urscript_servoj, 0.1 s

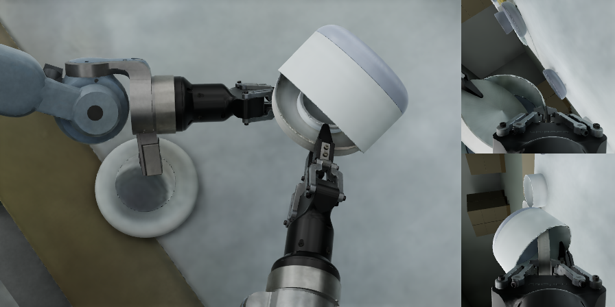R joints -75 68 21 114 119 -20 25, 458 -60 169, 72 62 -31, -36 -5 -93, 17. L joints 44 -56 31 -85 87 22 -13, 515 -8 96, 81 -58 -7, 27 48 -83, 7. Camera 197 -210 958, 20 24 -95, 77 -63 0
servoj([-1.3131, 1.1866, 0.3661, 1.9941, 2.0811, -0.3504, 0.4330]) # right
rq_move(213) # right
servoj([0.7661, -0.9791, 0.5343, -1.4810, 1.5109, 0.3769, -0.2341]) # left
rq_move(239) # left

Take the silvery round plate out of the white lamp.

servoj([-1.3176, 1.1861, 0.3674, 1.9965, 2.0815, -0.3511, 0.4324]) # right
rq_move(255) # right
rq_move(255) # left
